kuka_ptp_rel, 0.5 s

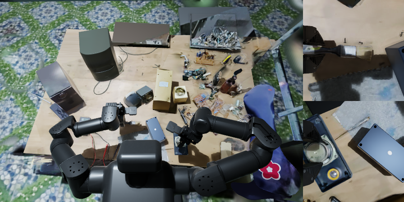R joints -104 -75 110 -144 -120 72 -34, 225 -231 124, 4 6 -100, 88 -48 0, 43. L joints -58 45 -81 -122 -24 77 -84, 371 147 44, 0 -1 -100, -100 -1 0, 17. Camera -11 -50 1244, 41 0 -91, -1 -100 -1

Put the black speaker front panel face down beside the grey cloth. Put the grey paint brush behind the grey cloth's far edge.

R: PTP_REL {A1 2.37, A2 -10.71, A3 1.08, A4 -1.55, A5 13.66, A6 1.82, A7 9.50}
R: GRIP(0.0)
L: PTP_REL {A1 0.24, A2 -2.26, A3 -1.18, A4 0.49, A5 -0.75, A6 1.96, A7 0.40}
L: GRIP(0.0)
